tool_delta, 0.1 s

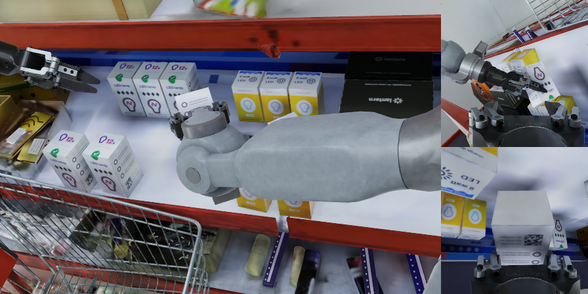R -156 549 697, -22 40 89, -97 -3 -23, 61. L -293 414 630, 83 56 1, -44 63 64, 79. Camera 705, -14 68 72, 98 20 0

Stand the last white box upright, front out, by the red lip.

R493509483488489492496 L499498506500500500501
